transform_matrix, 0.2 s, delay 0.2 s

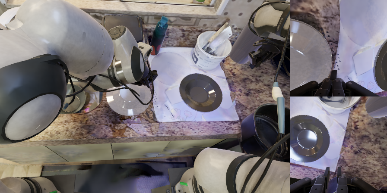R 413 -532 285, 2 -10 -99, 24 -96 10, 19. L 435 -130 93, 2 -40 -91, 6 -91 40, 1. Camera -16 0 844, 46 -13 -88, -7 -99 11
right matrix: 0.969 0.244 0.020 0.413 0.245 -0.964 -0.101 -0.532 -0.006 0.103 -0.995 0.285; gripper: 0.019
left matrix: 0.998 0.065 0.020 0.435 0.067 -0.912 -0.404 -0.130 -0.008 0.404 -0.915 0.093; gripper: 0.001

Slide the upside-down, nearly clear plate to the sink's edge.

right matrix: 0.970 0.244 0.020 0.413 0.245 -0.964 -0.102 -0.532 -0.006 0.104 -0.995 0.285
left matrix: 0.998 0.062 0.022 0.439 0.066 -0.912 -0.404 -0.133 -0.005 0.404 -0.915 0.065; gripper: 0.000
